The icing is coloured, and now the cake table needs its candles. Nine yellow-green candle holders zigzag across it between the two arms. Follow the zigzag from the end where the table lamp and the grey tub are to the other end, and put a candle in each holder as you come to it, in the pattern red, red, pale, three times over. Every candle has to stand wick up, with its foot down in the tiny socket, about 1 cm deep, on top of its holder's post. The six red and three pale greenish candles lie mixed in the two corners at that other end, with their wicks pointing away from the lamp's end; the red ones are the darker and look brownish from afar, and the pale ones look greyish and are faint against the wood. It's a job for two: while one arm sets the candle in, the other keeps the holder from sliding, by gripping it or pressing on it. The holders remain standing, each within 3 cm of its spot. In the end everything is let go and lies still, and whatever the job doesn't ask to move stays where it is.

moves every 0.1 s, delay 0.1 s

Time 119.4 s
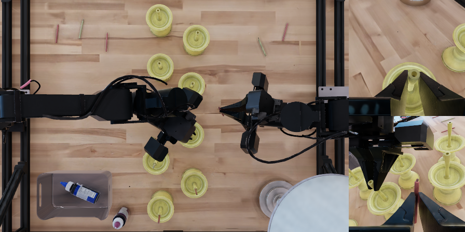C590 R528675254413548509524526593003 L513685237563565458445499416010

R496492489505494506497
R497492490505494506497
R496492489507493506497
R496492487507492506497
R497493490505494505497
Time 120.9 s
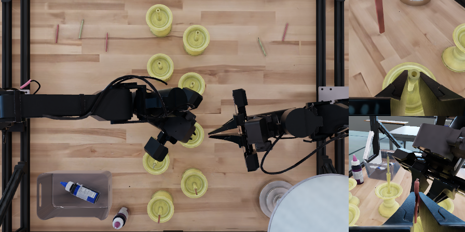C590 R519667239403517482481494598003 L513685237563565458445499416010

R495500499503496503497
R494501498504496503497
R493499498504496504497
R494499497504496504497
R495500498502497503497
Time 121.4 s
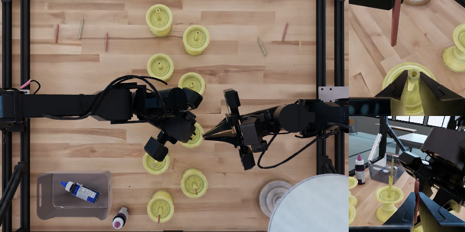C590 R516667238404513476474486596003 L513685237563565458445499416010

R496500499
R496500499501499501497
R495500499
R496500499501499502497
R497500499
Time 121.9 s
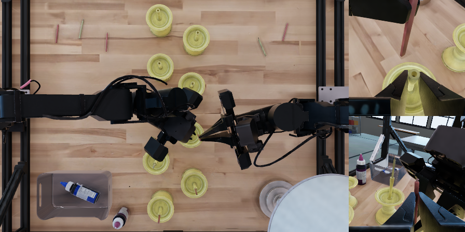C590 R514668237404511473472484595003 L513685237563565458445499416010

R497501499
R496502499
R496500499
R496500499
R496500500
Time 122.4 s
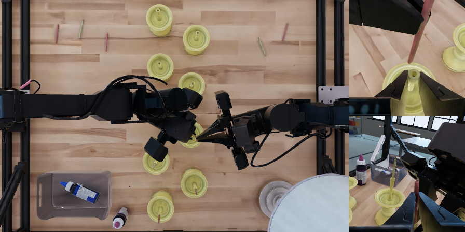C590 R512669237404510473471484594003 L513685237563565458445499416010

R497500500
R497499500
R498500499
hold
hold
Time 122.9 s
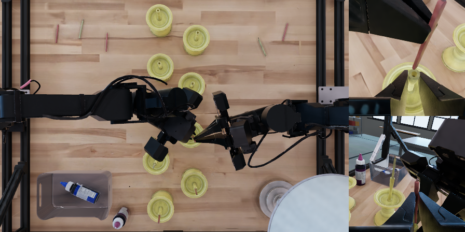C590 R511670236404510473471483594003 L513685237563565458445499416010

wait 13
R499501501
R498502503
R498503503
R498504502
R499503500
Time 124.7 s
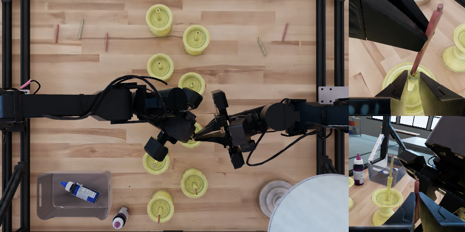C590 R510670237404510473472483594003 L513685237563565458445499416010

R500503500
R501503499
R501503499
R501503499
R501502499
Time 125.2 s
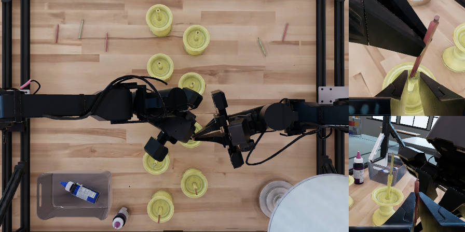C590 R510672237404510473471483594003 L513685237563565458445499416010

R501503499
R501504499
R501503499
R501503498
R501504498
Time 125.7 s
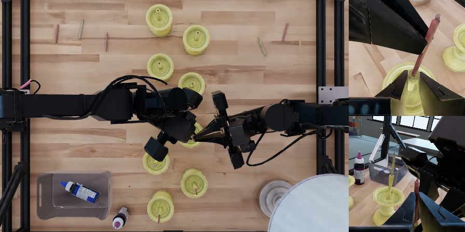C590 R511672237404509473472483594003 L513685237563565458445499416010

R501504498
R500503499498500498497
R500503500496500498497
R499503501494500498497
R499504502492500497497
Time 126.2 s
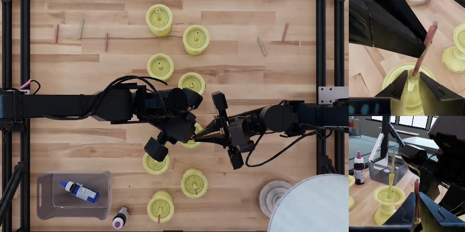C590 R510673237404510473472486595003 L513685237563565458445499416010

R499503502494499497497
R499504502495499498497
R499504502495500498497
R499504502495500498497
R499504501496500498497
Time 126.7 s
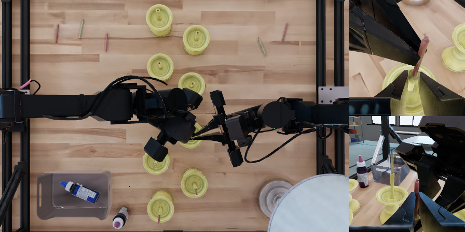C590 R510674238405510472471497596003 L513685237563565458445499416010

R499503501
R500503500
R500503500
R500503500
R500502500
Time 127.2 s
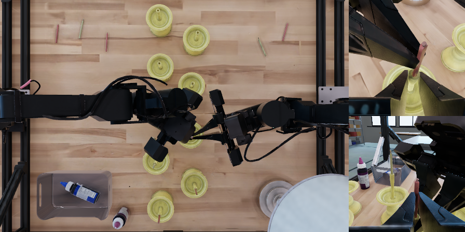C590 R510674238405509471471500596003 L513685237563565458445499416010

R500502500
R500503500
R500502500
hold
R500502500
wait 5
R501501500499500499515
R500500500499500500515
R500500500500500500512 L500500500500500500515
R500495500 L500500500500500500515
R504495503500499500508 L500500500500500500512
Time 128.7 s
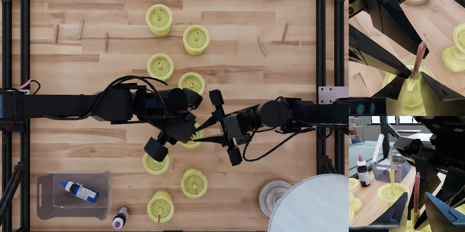C590 R510676238405511471471501596016 L513685237563565458445499416017

R508495505500499500507
R509494507501497498506 L497497503500499500505
R508492508503496497500 L494494505
R506492511503495496500 L492493506
R505493509502496497500 L493494505
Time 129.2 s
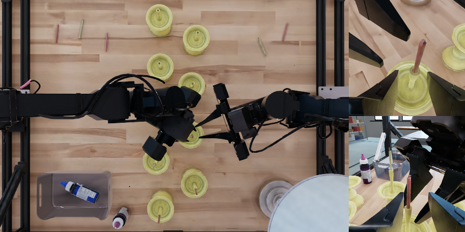C590 R513673241406515468468500595024 L511683238564565459446499416028

R504493507502496498500 L493493506500500501500
R502492507502496498500 L492493507500499502500
R501492508503495497500 L491491509
R501493507503495497500 L491491509499498501500
R501493507503495497500 L490492509
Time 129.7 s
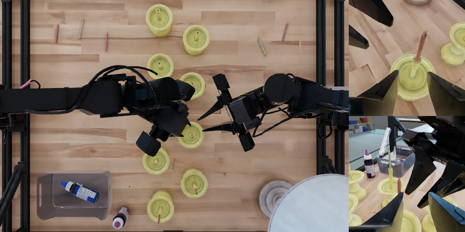C590 R515670246410521462461499592025 L508679242563566459448498415028

R501494508502495496500 L491493508499498501500
R501495506502496497500 L493494506
R500495505502497498500 L493494506500499501500
R500496505502497498500 L492494509500498501500
R500495506502496498500 L492493510499497501500
